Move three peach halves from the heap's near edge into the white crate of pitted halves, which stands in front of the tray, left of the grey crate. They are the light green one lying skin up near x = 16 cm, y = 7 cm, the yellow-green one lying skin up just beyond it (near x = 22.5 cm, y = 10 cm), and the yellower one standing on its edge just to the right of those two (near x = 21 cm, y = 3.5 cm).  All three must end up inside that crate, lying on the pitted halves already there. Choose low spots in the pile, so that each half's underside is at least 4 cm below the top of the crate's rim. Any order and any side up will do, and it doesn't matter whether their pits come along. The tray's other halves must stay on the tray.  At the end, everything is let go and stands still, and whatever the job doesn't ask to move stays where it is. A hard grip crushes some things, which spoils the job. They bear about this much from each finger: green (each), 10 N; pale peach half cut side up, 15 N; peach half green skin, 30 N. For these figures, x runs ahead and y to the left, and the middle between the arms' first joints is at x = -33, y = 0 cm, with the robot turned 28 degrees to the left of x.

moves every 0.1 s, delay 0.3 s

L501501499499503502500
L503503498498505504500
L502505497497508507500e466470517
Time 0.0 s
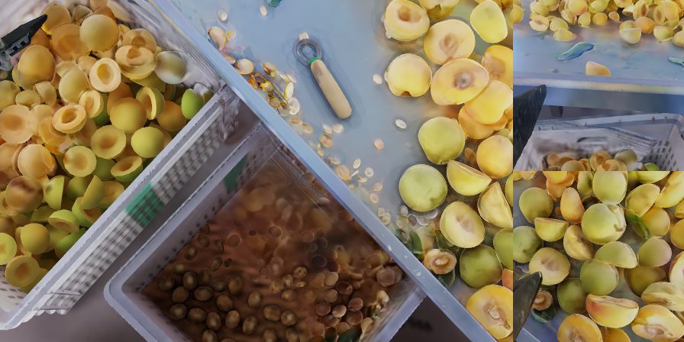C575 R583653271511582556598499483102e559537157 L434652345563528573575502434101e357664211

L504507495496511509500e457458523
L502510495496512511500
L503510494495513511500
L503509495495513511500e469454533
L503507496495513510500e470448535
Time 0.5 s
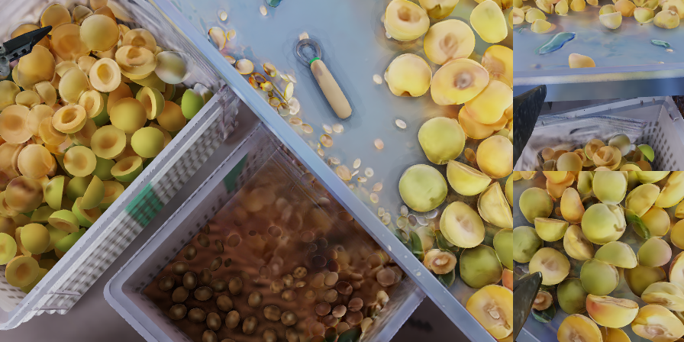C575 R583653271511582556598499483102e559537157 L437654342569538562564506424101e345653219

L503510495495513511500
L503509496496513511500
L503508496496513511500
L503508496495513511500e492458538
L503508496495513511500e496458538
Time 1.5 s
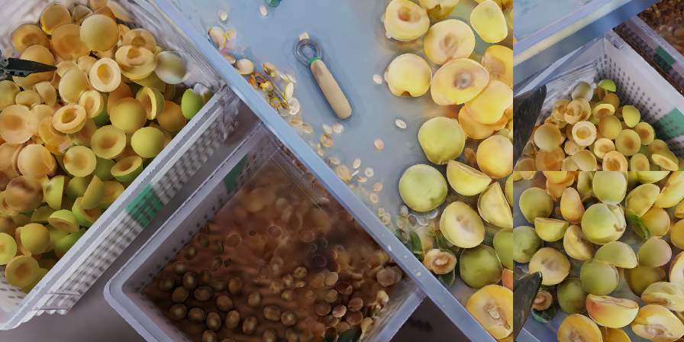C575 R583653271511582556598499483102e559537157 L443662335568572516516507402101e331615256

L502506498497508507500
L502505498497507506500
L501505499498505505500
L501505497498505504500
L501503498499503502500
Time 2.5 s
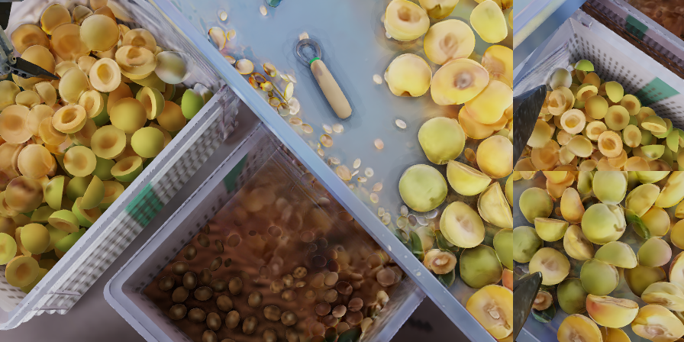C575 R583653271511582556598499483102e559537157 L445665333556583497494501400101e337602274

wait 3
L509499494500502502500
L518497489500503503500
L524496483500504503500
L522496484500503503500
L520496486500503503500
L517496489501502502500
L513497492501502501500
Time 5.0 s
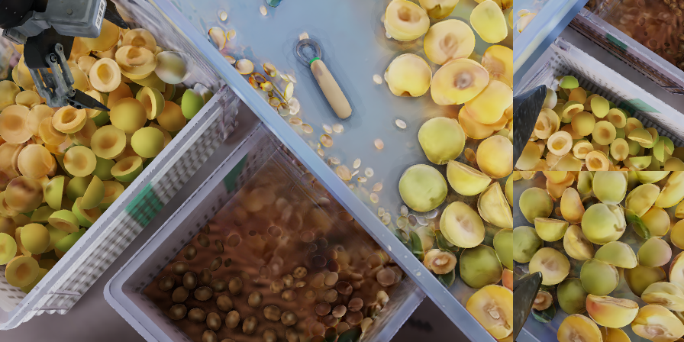C575 R583653271511582556598499483102e559537157 L462663322548588494487500401101e345590286

L510501497499502500495
L520502495499503500495
L528503496500504500495
L533502496501505500495
L533502495501504500495e531470521
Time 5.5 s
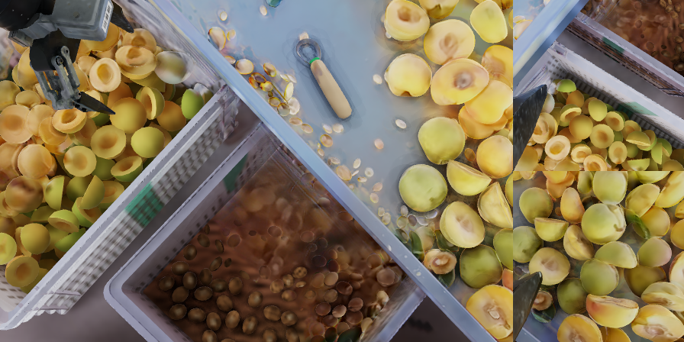C575 R583653271511582556598499483102e559537157 L465663321548587492485499401099e348587288

L533502495500504499495e533468519
L530504497500504500495
L532504497500504501495
L521502498500503500495e526481510
L523501498501503499495e528479508
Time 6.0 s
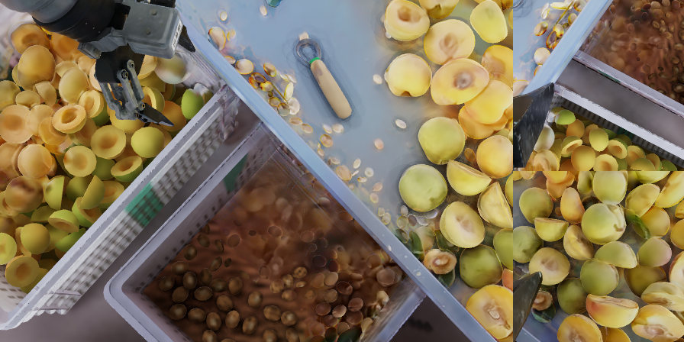C575 R583653271511582556598499483102e559537157 L482664317548587489477500403091e362575298

L528503499501503500495
L534503495500505500495
L522502498500502500495e527486506
L523501499500502500495e529484504
L528502499501504500495
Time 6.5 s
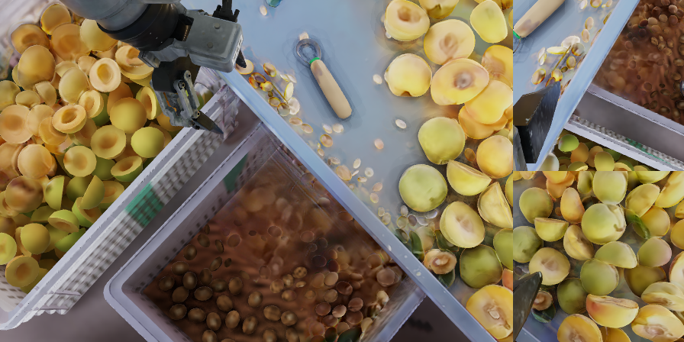C575 R583653271511582556598499483102e559537157 L496666314547587485470500404083e378567305

L535502496501505499495
L523501497500502499495
L524501498500502500495e529490502
L531502497500504500495e538489502
L535501497501505500495
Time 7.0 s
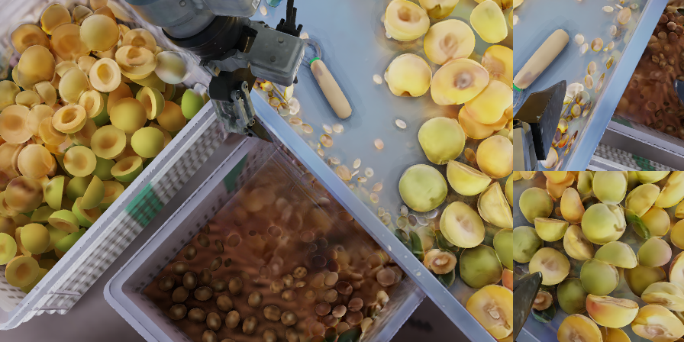C575 R583653271511582556598499483102e559537157 L510667311546587482464500407076e395562309

L521501500500502499495
L524501497500502499495
L531502496500503499495e533500501
L538501493500505499495e539501500
L523501499500503500495
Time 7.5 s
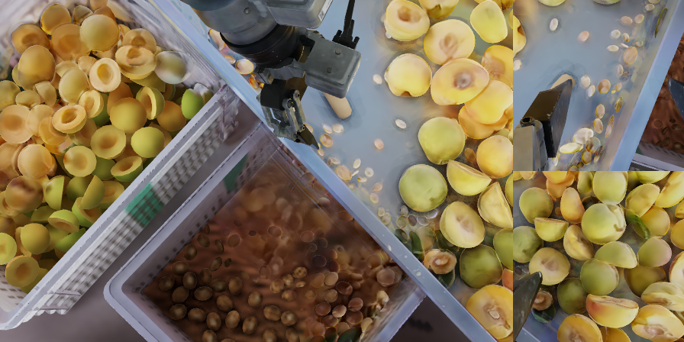C575 R583653271511582556598499483102e559537157 L523667309545587480459500409068e410560310

L524501499500502499495
L532501497500503499495
L538501492500505499495
L524500497500503499495
L521500499500502499495
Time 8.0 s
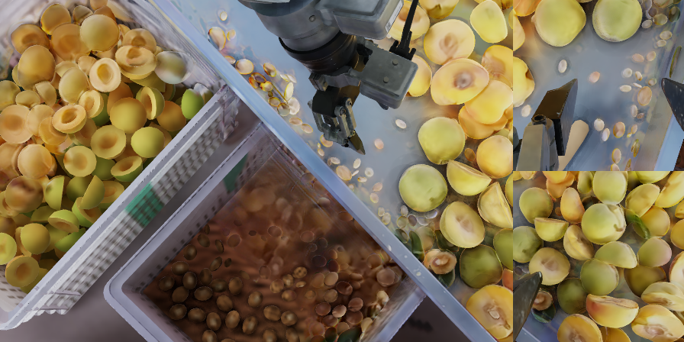C575 R583653271511582556598499483102e559537157 L537669306543587477453500412060e424561310

L523501498500502499495e517515503
L525501495500503499495e517517504
L520500497
L517499499499502499500
L511499500
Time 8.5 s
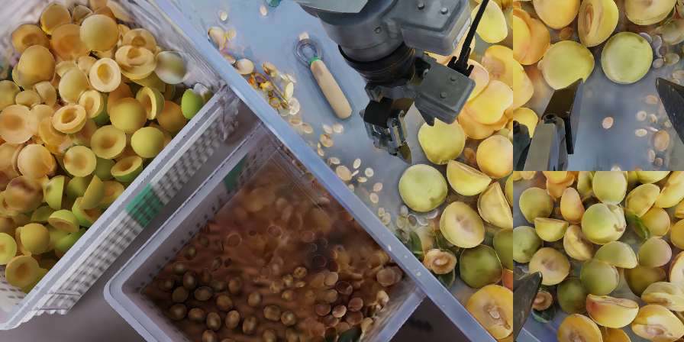C575 R583653271511582556598499483102e559537157 L549669303542587474448500415052e436565310

L509500501
L509500499e504510503
L509500498500501500500e504512504
L509499497
L510499499
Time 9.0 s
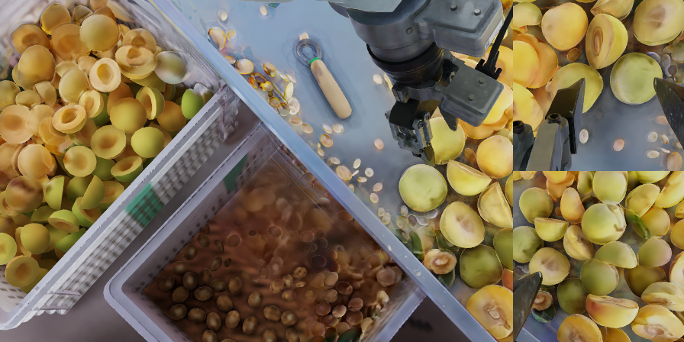C575 R583653271511582556598499483102e559537157 L555670302542587473446500416050e441568310

L509500499500501499500
L505500499
L503500500
hold
hold
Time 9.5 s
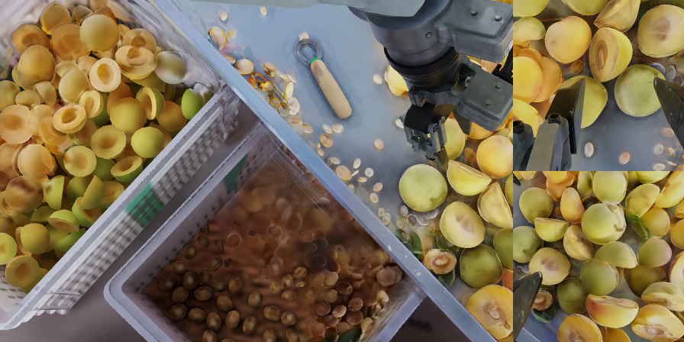C575 R583653271511582556598499483102e559537157 L559670301541587473445500417050e444572311

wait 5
L503506498499502500500
L505513497499504499500
L507520497499505499500
L506524498499505499500e507528506
L508523497499503499500e505530507
L509520494
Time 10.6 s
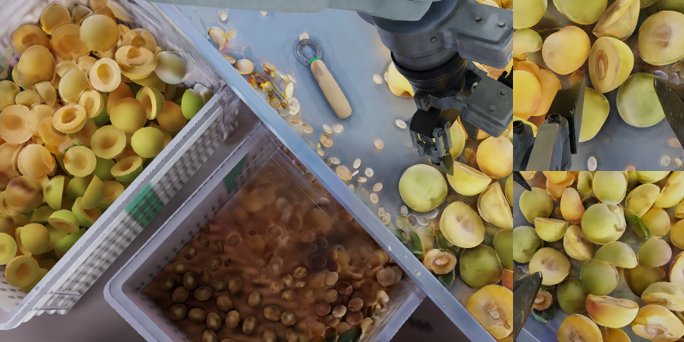C575 R583653271511582556598499483102e559537157 L561673300542586470441500419050e446575311

L508515495
L507513495
L506512497e502519503
L505512497e501521503
L504506496498500499495
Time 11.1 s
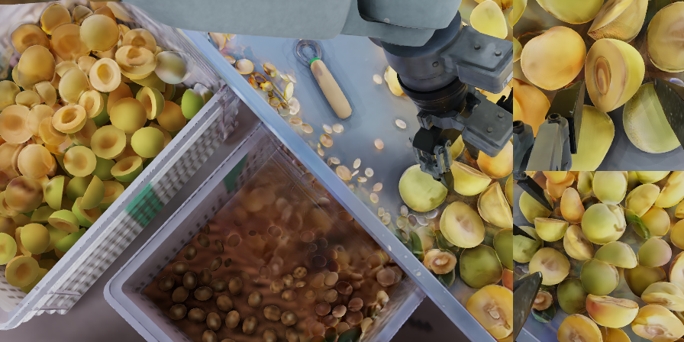C575 R583653271511582556598499483102e559537157 L565683297541585467438500422050e450585312

L501501500500500500495
L500499502500500500495
L500499501500500500495
L501499502500500500495
L500499501500500500495
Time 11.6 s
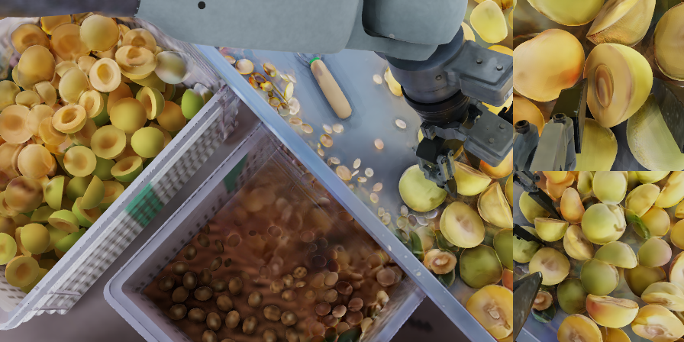C575 R583653271511582556598499483102e559537157 L566687296541585466437500422046e451591313

L500500501501500500495
L500500500500500500495
L500499501500500500495
L500500501500500500495
L500500500500500500495
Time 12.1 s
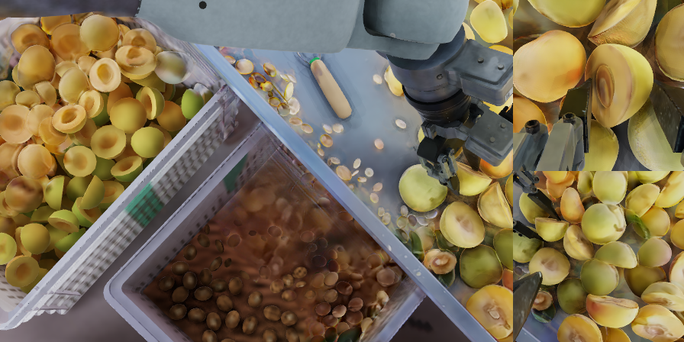C575 R583653271511582556598499483102e559537157 L567686296541585467437500422038e451591313

L500500500500500500495
L500500500500500500495
L500500500500500500495
L500500500500500500495
L500500500500500500495
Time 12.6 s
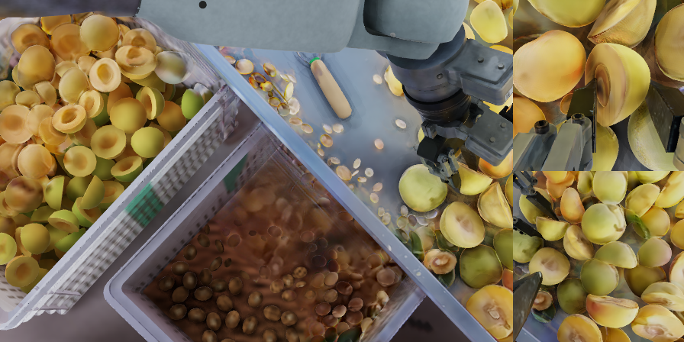C575 R583653271511582556598499483102e559537157 L567686296541585466437500422032e451591313

L500500500500500500507
L500492500
L500484500
L495477501
L490474502
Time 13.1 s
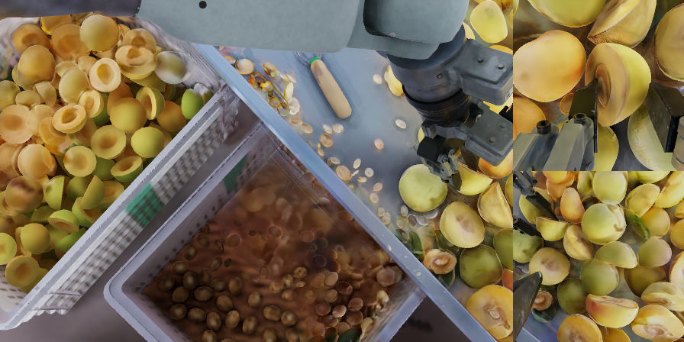C575 R583653271511582556598499483102e559537157 L567686296541585466437500422031e450590313

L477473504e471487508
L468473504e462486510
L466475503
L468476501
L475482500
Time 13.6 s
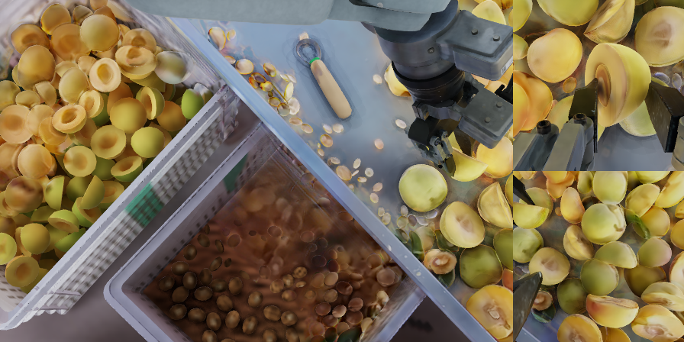C575 R583653271511582556598499483102e559537157 L560675299541585467438500422031e443584314

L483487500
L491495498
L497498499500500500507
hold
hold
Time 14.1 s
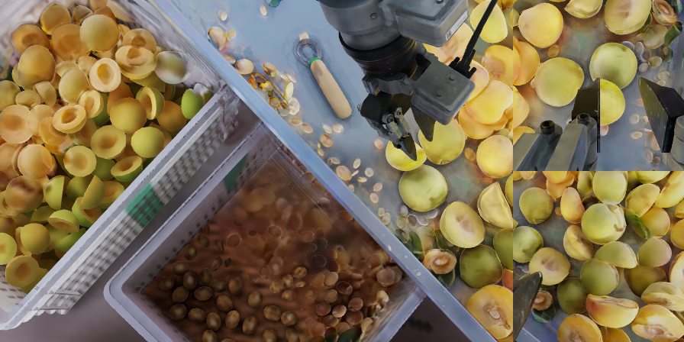C575 R583653271511582556598499483102e559537157 L547666301541585467437500422028e429578317

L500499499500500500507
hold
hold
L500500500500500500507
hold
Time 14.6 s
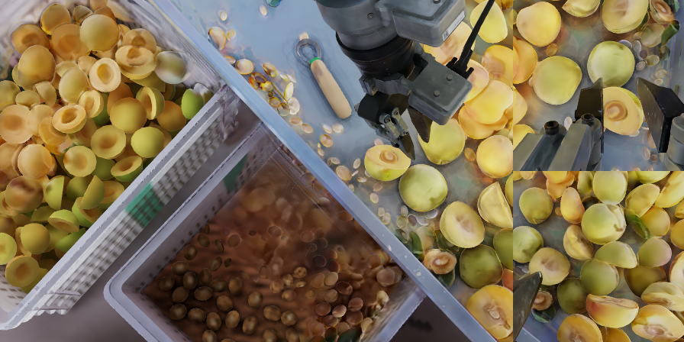C575 R583653271511582556598499483102e559537157 L547666300541585467437500422025e429578317

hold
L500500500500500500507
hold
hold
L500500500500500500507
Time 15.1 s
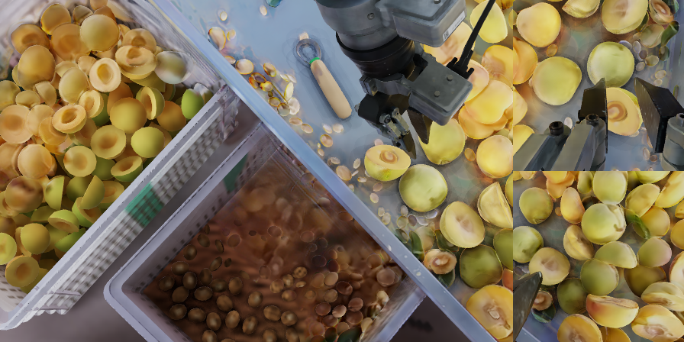C575 R583653271511582556598499483102e559537157 L547666300541585467437500422021e429578317

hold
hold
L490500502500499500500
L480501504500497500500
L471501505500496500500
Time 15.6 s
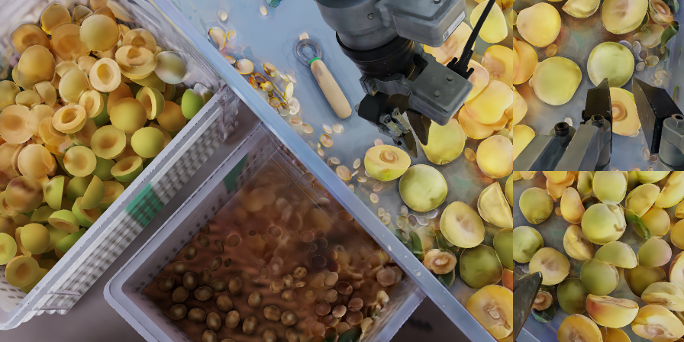C575 R583653271511582556598499483102e559537157 L547666300541585467437500422018e428578317

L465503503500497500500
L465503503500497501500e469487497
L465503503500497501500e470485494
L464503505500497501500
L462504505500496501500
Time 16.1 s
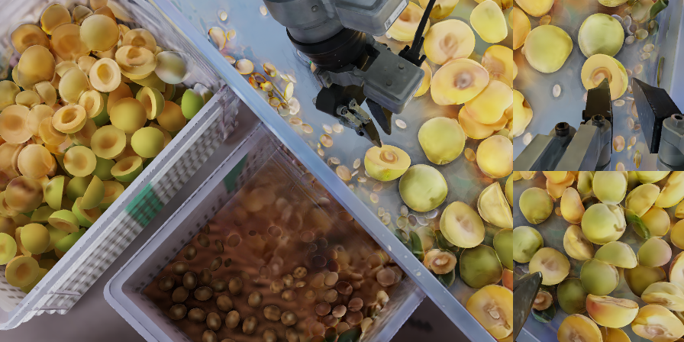C575 R583653271511582556598499483102e559537157 L535665303544584469442500419017e415577317

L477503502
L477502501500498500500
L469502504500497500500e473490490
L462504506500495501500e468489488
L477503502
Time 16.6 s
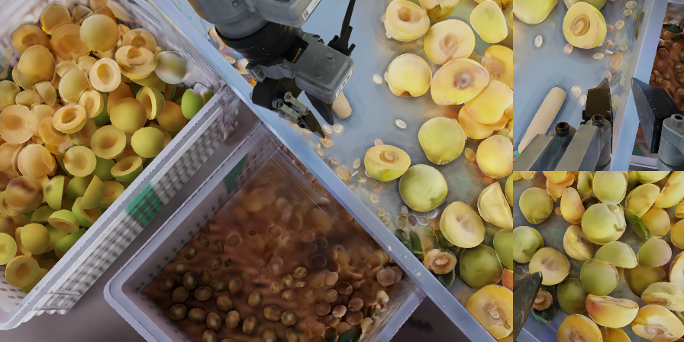C575 R583653271511582556598499483102e559537157 L520666306545585472447500415017e400573315

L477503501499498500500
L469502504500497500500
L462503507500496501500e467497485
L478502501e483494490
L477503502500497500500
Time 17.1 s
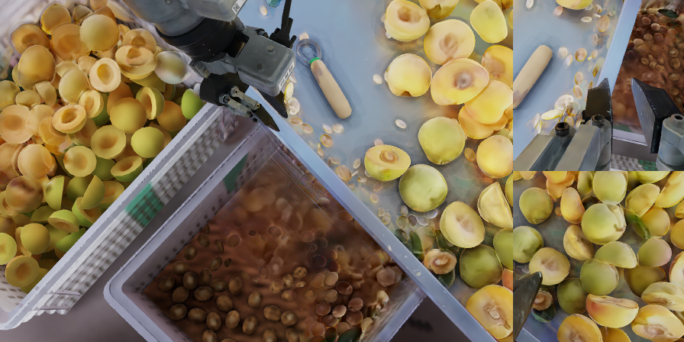C575 R583653271511582556598499483102e559537157 L506666309547585475452501412017e387571311

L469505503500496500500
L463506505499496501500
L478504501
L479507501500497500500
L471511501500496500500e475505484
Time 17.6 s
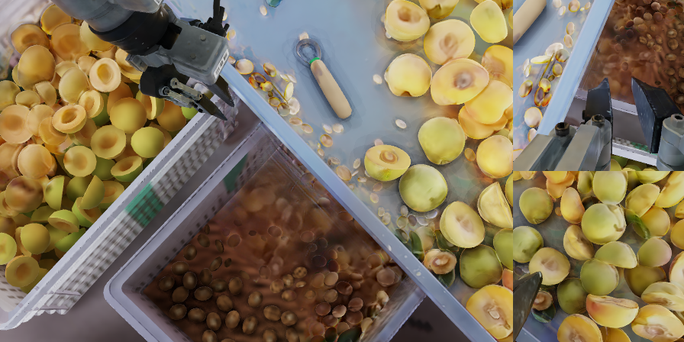C575 R583653271511582556598499483102e559537157 L491667312548585478458501409017e373572304

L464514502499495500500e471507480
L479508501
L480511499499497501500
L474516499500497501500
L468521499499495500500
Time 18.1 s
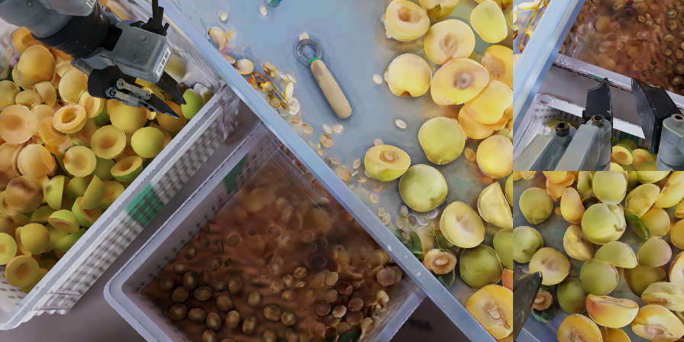C575 R583653271511582556598499483102e559537157 L477671313550585481464500407017e360576297

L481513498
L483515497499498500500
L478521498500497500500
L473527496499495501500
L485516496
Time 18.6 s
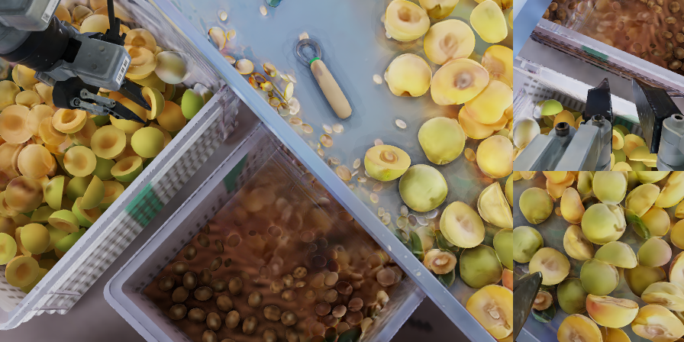C575 R583653271511582556598499483102e559537157 L466678314551585484470501405017e351583290

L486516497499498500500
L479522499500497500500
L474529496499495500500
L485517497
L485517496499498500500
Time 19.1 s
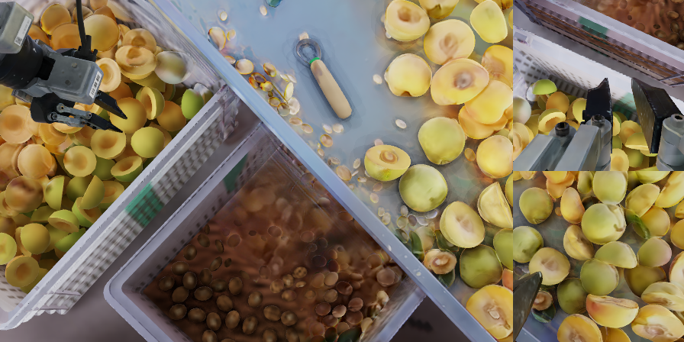C575 R583653271511582556598499483102e559537157 L456688314551585488475501403017e343591283

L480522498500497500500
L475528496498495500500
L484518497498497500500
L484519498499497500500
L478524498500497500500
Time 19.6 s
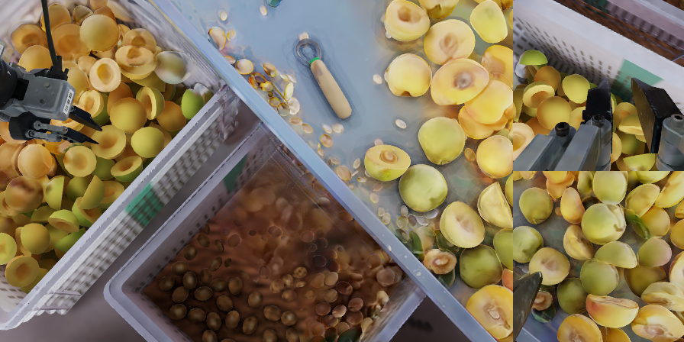C575 R583653271511582556598499483102e559537157 L446699314552585491481501402017e337603273

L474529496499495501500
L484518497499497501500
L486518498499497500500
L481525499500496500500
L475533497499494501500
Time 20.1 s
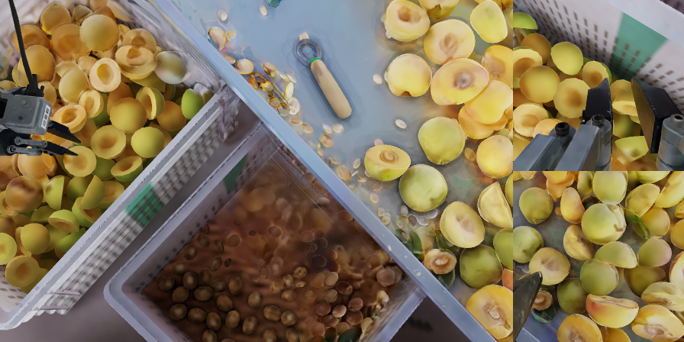C575 R583653271511582556598499483102e559537157 L436710313552585494487501401017e333612262

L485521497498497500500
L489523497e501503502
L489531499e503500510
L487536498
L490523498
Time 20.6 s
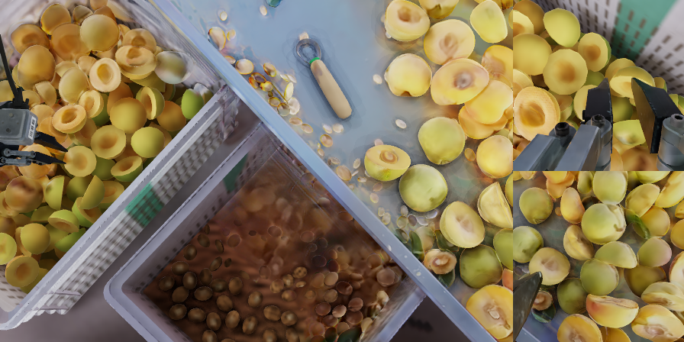C575 R583653271511582556598499483102e559537157 L429720313554584496493500400017e332615258

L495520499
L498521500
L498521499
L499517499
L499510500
